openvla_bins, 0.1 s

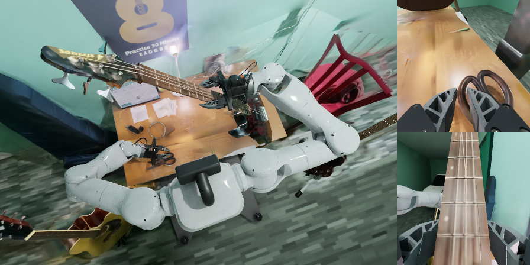R 9 -125 742, -97 25 -1, -25 -94 25, 53. L -178 120 1222, 80 13 59, 1 98 -22, 14. Camera 1245, -1 -24 -97

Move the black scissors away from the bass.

128 128 128 128 128 128 40 126 131 128 127 128 130 0
